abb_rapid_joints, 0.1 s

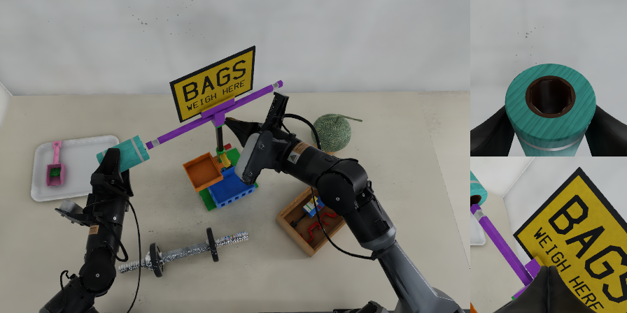R joints 34 80 -93 30 35 -71, 332 -12 485, 64 72 -26, 67 -35 66, 0. L joints -39 51 -36 -75 -39 -20, 307 222 385, 100 -4 0, 0 2 100, 54. Camera -2 -7 1046, 43 -1 -90, -2 -100 0
T_ROB_R: MoveAbsJ [33.6,79.5,-92.8,29.7,35.3,-70.6], vmax, fine, tool0;
T_ROB_R: g_MoveTo 0.0;
T_ROB_L: MoveAbsJ [-39.4,51.3,-35.9,-74.7,-38.5,-20.0], vmax, fine, tool0;
T_ROB_L: g_MoveTo 53.8;

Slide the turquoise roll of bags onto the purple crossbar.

T_ROB_L: MoveAbsJ [-40.4,53.3,-37.2,-75.7,-39.3,-19.2], vmax, fine, tool0;
T_ROB_L: g_MoveTo 13.2;
